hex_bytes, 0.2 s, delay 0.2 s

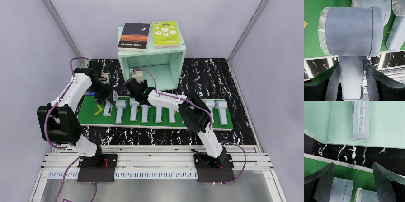R -93 758 520, -15 58 80, 98 0 18, 58. L -252 710 404, 18 97 15, 98 -18 0, 38. Camera 853, -1 86 51, 100 1 0

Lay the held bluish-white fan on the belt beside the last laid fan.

82A80D8707FB7E78055507F17CD89683A852829FFF
